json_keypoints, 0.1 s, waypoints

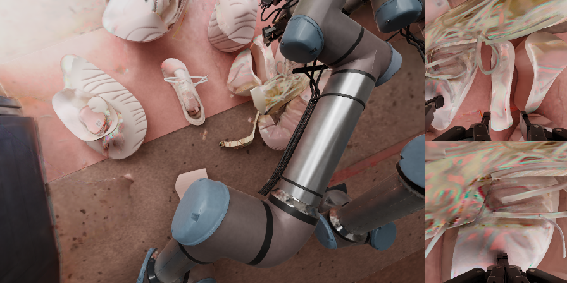R 747 -275 123, -17 37 -91, 0 93 38, 0. L 737 -126 221, 0 -6 -100, -3 100 -6, 40. Camera 547 210 795, -15 -9 -98, -25 -96 12
{"right": {"points": [767.8, -319.1, 232.3, 747.0, -283.9, 119.1, 747.0, -265.4, 126.6]}, "left": {"points": [736.9, -118.6, 340.4, 736.0, -96.7, 218.7, 738.0, -156.1, 222.6]}}

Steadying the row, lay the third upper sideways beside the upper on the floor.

{"right": {"points": [767.8, -319.2, 232.8, 746.9, -284.0, 119.6, 746.9, -265.5, 127.2]}, "left": {"points": [735.7, -125.5, 326.4, 734.9, -103.6, 204.7, 736.9, -163.2, 208.6]}}
